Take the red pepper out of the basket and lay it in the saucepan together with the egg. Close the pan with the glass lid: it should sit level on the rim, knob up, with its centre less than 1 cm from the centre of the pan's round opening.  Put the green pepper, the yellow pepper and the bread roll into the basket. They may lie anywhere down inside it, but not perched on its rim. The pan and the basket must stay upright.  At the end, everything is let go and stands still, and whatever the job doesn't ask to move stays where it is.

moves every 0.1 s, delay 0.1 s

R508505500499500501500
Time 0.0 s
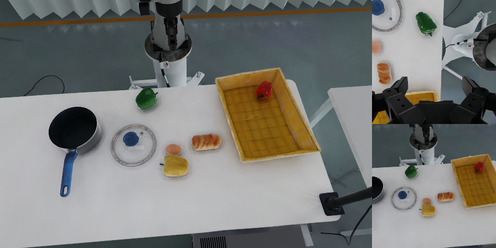C562 R486642403502600502491498600085e473563521

R516509499498499502500
R527515500
R530517499500499500500
R530518498501497499500
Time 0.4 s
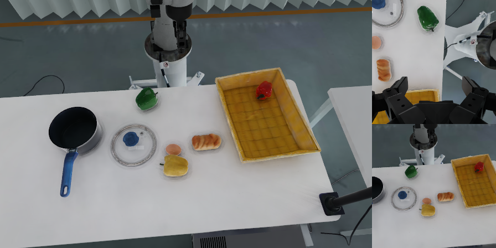C562 R495647403500600500490500599085e473562519

R529518497500497500500
R530517498500496500500
R530517499500496500500
R530518499500495500500
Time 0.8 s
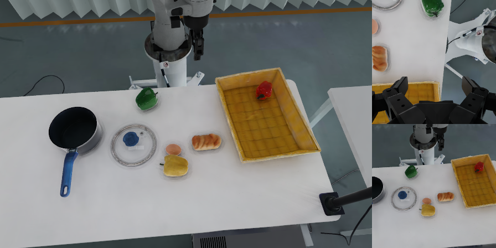C562 R508654403500600500483500599085e473559513

R530518498500494500500
R531517499500493500500
R530517498500493500500
R530517498500492500500
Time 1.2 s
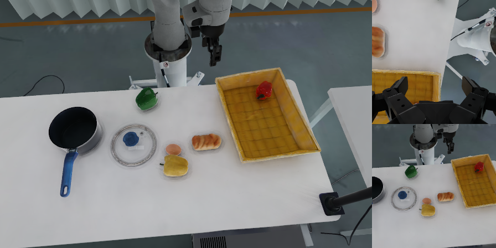C562 R520661402499600500473500596085e475557505

R530517498501491499500
R530517498501491499500
R530517497500491500500
R531517498500490500500
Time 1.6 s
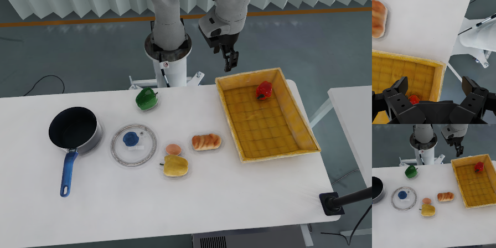C562 R532668402500600500460500592085e479555496

R530517499500490500500
R529517497500491500500
R529517497500490500500
R531517498500490500500
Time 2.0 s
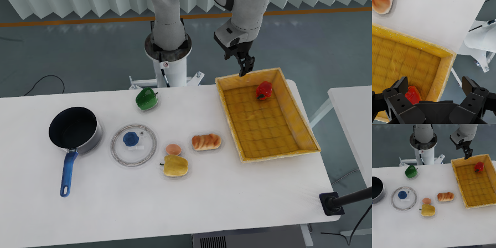C562 R544676402500600500447500585085e484554485

R530517498500491500500
R529517498500490500500
R530518498500490500500
R530517497500490500500
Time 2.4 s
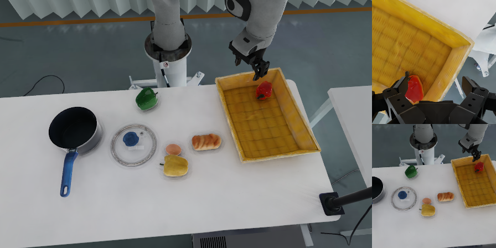C562 R557682401500600500435500576085e490556475

R529517497500490501500
R526515498500491500500
R523513498500491500500
R519511499500492500500
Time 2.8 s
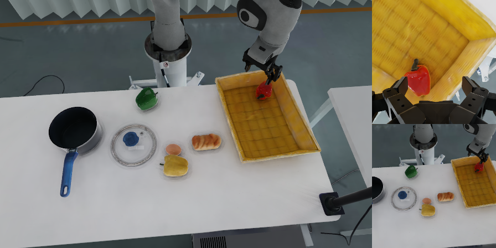C562 R568689401500600500425500566085e495558465

R516510498500492500500
R513508498500493500500
R511507499500494500500
R510505499500494500500
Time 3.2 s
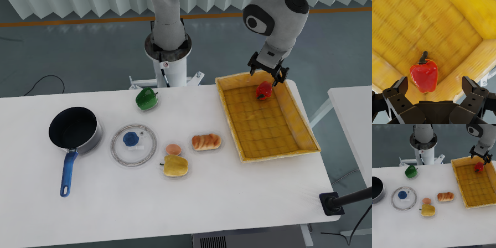C562 R573692400500600500419500558085e498561460

R509505499500495500500
R506505499500496500500
R506505499500496500500
R507504500500497500500
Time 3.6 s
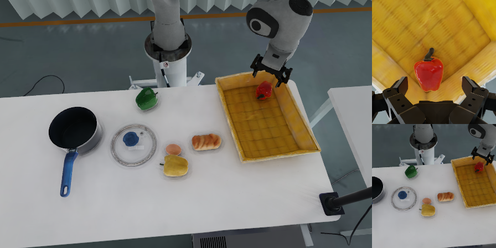C562 R576694400500600500415500552085e500562458

R507504499500498500500
R506504499500498500500
R505504499
R503502499
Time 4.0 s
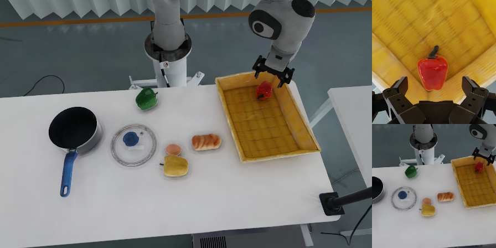C562 R578695400500600500413500550085e501563456

R502501500
hold
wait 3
R500508499501499501500
R500516499
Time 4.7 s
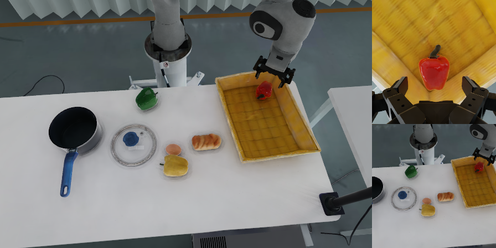C562 R579696400500600500413500550085e502564455

R501520498500498500500
R501517497499497500500
R500512499
R500511500
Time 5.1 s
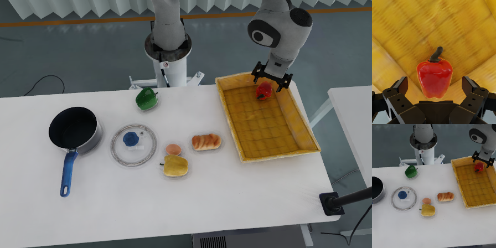C562 R579703400499600501412499547085e504566451

R500510499
R500509499
R500507499
R501506499
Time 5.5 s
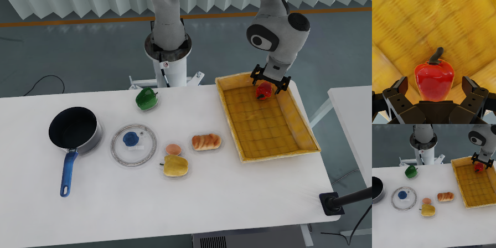C562 R579706400499600500412499547085e505568449

R501507499
R501507499
R500506499
R500505499
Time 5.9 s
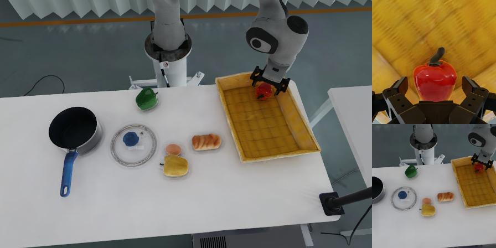C562 R579709400499600501412499547085e506569448

R500503499500500500460
R500502499500500500460
R500501499500500500460
R500500499500500500460
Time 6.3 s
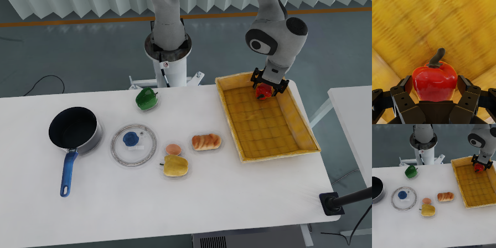C562 R579710400499600501412499547062e507569447

R500500500500500500460
R500501500500500500460
R500501500500500500460
R500491500500500500460
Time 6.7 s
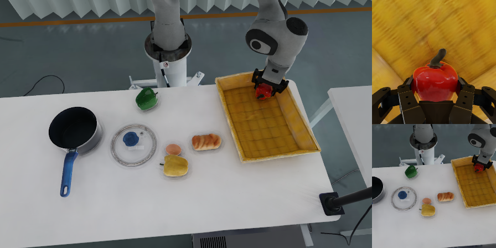C562 R579710400499600500412499547057e506569448

R500480500
R495463500
R490453500
R478463497
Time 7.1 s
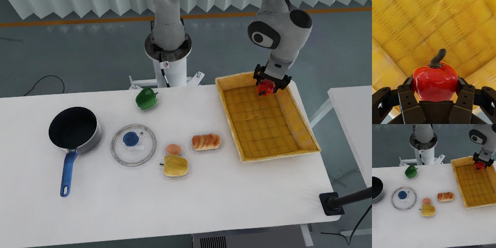C562 R577697399499600500412499547057e502565453

R471477495
R469487494
R469489494
R468490495
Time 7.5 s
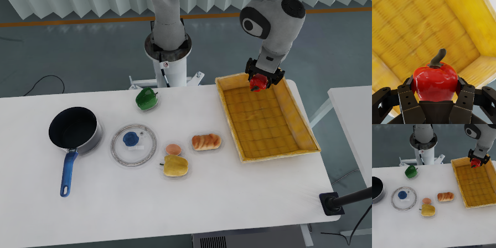C562 R565690396499600500412499547057e496560461

R465494495
R465497493
R466497492
R466498493
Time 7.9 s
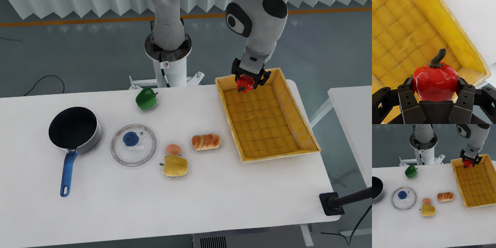C562 R551689393499600501412499547057e491557467

R466498493500499499490
R466498493
R466498493
R466498493500499500490
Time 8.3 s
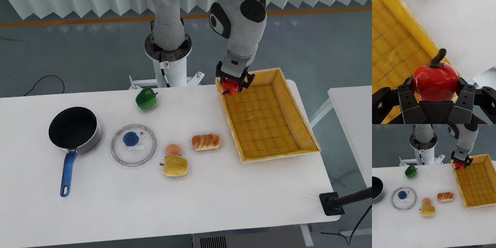C562 R536689390499600501411499546057e487556470

R467498494
R466498493500499500490
R466498493
R466498493499499499490
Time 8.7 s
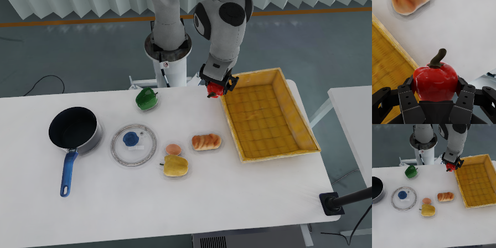C562 R522688387499600501411498545057e485555473

R466498493
R466498493500498499490
R466498493
R466498493
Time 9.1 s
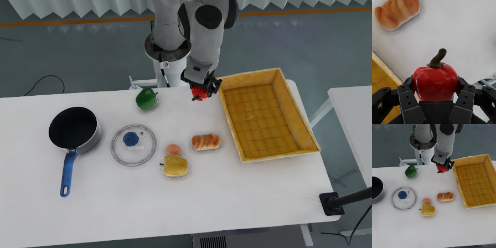C562 R508688384500600501410499544057e482555474

R466498493499499500490
R466498493
R466498493500498500490
R465498493
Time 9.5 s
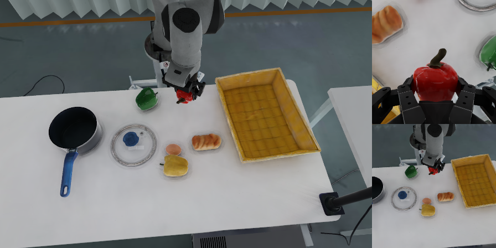C562 R493688381500600500409500542057e480555474

R465498492
R466499491500499501490
R467500492500498501490
R466499492
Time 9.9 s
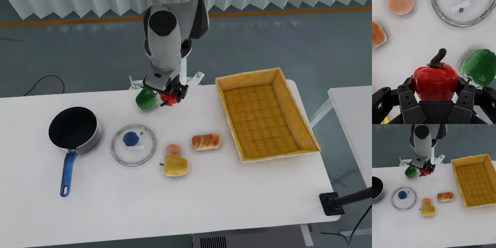C562 R481688378499600501409499541057e478555473

R465498492
R465498491500498500490
R467499491
R467499492
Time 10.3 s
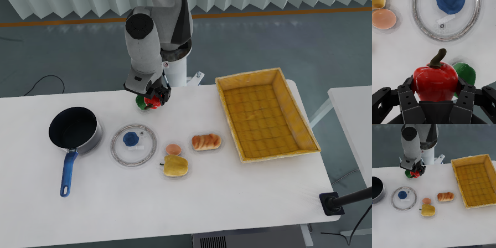C562 R464687375499600500408499539057e475556469

R466499492500499499490
R466498492
R466499491500498500490
R467499491
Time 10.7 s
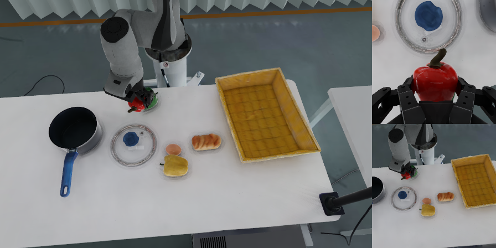C562 R452687372499600500408499538057e473556466

R467499492
R466498492500499499490
R466498492
R467499491500498499490
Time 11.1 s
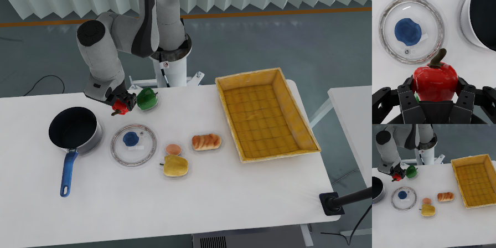C562 R435687369499600500407499537057e470558460

R467499491
R467499491
R466498491
R467499491500499500490
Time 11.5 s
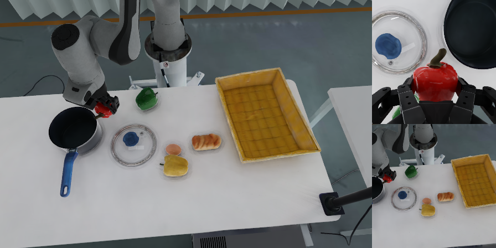C562 R421687365499600500407499536057e467561455

R467499491
R470499492500499499490
R472498492
R478498493
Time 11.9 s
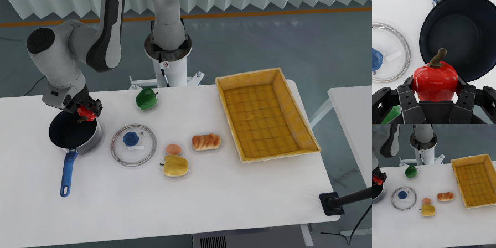C562 R408687362499600500406499534057e463564449

R482499494500499500490
R486499496
R487498496
R489498497
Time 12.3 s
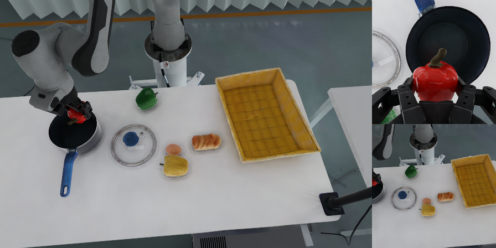C562 R401687361499600500406499534057e461566446

R491499497500499499490
R493500497
R493499497
R494498497
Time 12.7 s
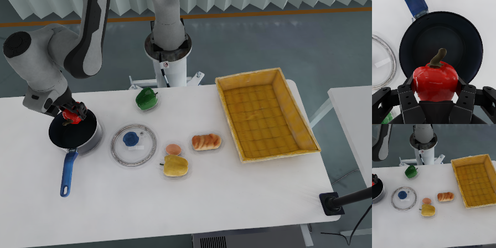C562 R397687360499600501406499533057e459567445

R494498498
R494499498
R494499498
R497499498
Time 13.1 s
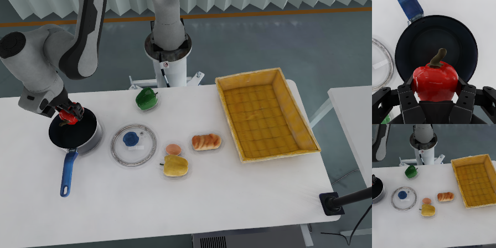C562 R395687359499600501406499533057e458568444

R500499499
hold
hold
hold
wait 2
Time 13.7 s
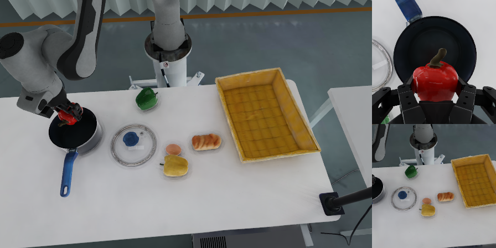C562 R394687359499600501406499533057e458568443

hold
R500507501
R500515503
R499526503
R498531501
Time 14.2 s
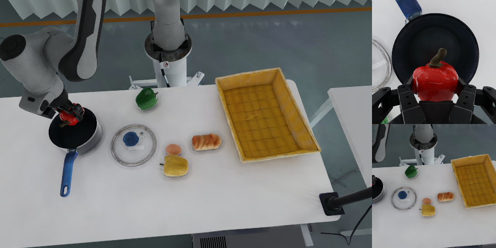C562 R395692360500600501406499533057e457569442

R499527499
R499522499
R500516499
R500516500
